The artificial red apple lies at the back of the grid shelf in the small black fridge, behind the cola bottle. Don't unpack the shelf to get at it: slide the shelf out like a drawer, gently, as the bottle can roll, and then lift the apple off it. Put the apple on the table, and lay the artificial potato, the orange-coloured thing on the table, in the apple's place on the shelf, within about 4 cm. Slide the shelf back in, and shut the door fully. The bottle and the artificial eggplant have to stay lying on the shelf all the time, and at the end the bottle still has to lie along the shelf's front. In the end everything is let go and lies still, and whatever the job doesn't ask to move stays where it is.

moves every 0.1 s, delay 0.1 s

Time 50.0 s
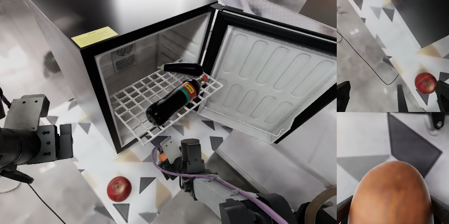C553 R515665318462573556576490564069 L441597295488587548598502520090

R522445475507503509500
R521444475510504511500
R519442480512505511500
R516438485513505511500
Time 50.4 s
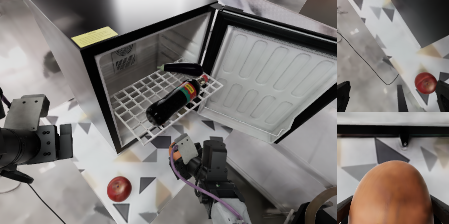C553 R524644314462561569581486557069 L441597295488587548598502520090

R512432487514505511500
R511423490516506512500
R508419490517506511500
R505420490516505510500
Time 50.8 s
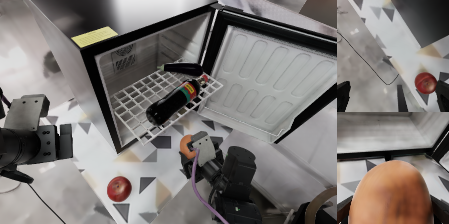C553 R530624311464545582587484547069 L441597295488587548598502520090

R500422493514503509500
R497426496512502509500
R495427503511502509500
R494428510511503508500
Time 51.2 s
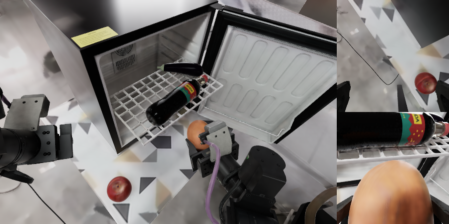C553 R531601310465530589590482541069 L441597295488587548598502520090

R487427517512501508500
R482424520514500507500
R474424525515498508500
R469424530515498508500
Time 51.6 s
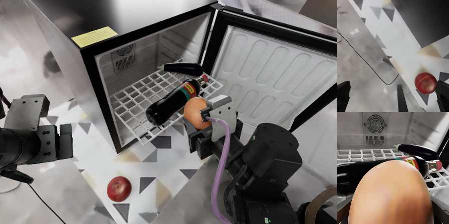C553 R525584315460521589589485544069 L441597295488587548598502520090

R467439529512498508500
R470452527510499507500
R473462524508500506500
R483464514509501505500
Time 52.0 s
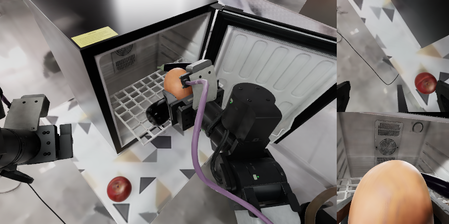C553 R511573326451517586585487551069 L441597295488587548598502520090

R481469513508500505500
R478476514506499504500
R472481516504497503500
R481481512504499503500
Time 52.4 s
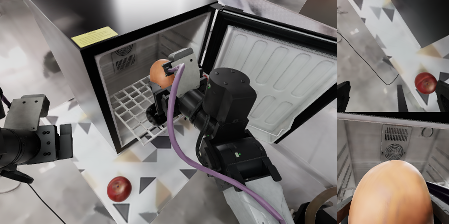C553 R503573331448518583583488555069 L441597295488587548598502520090

R489485507503500502500
R493485503503501502500
R493487503502500501500
R493491503500500501500
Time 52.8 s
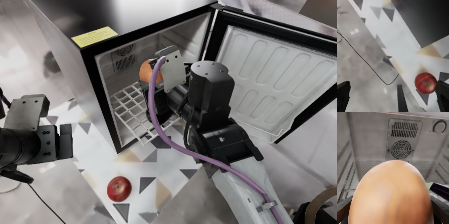C553 R497576335446522581581489557069 L441597295488587548598502520090

R495492502500500500500
R496491500
R496489500502500501500
R497488500502500501500
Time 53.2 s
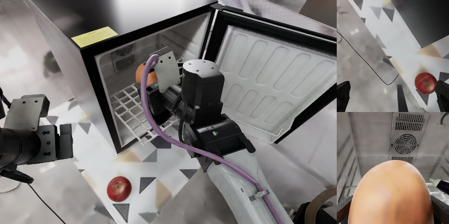C553 R495579336445526579580490559069 L441597295488587548598502520090

R498489501
R498488501502500501500
R499486501503501501500
R499484500503501501500
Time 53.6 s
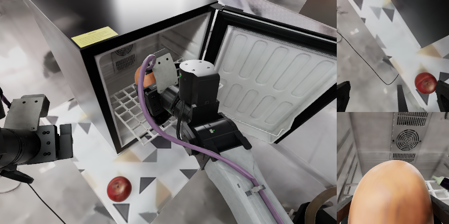C553 R494582337445529578580491560069 L441597295488587548598502520090

R500482500504501501500
R500480499505501502500
R501480499505501502500
R501480499505501502500
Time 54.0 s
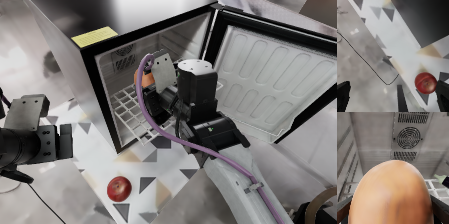C553 R494583337445530578579491560069 L441597295488587548598502520090

R501480499505501502500
R501482499505501502500
R501487499504501501500
R501492499
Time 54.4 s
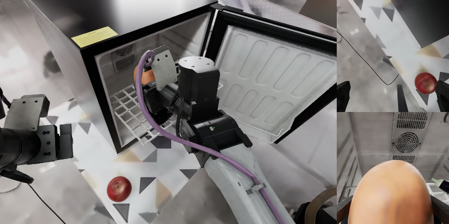C553 R494580337445528578580490559069 L441597295488587548598502520090

R501492499
R501492499
R500493499
R500496500
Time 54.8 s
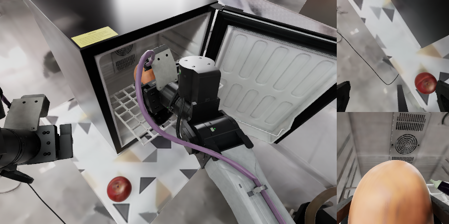C553 R494579337445527579580490559069 L441597295488587548598502520090

hold
hold
hold
hold
